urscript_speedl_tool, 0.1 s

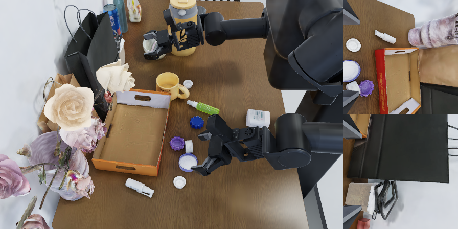R -132 782 951, -97 25 -6, -7 -2 100, 107. L 56 803 471, -78 60 19, 23 -1 97, 107. Camera 950, -1 79 61, 100 1 0

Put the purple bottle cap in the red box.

speedl(in_tool([0.000, 0.000, 0.000, 0.00, 0.00, 0.00]), a=5) # right
rq_move(0) # right
speedl(in_tool([0.051, 0.072, -0.003, 0.01, -0.37, 0.00]), a=5) # left
rq_move(41) # left
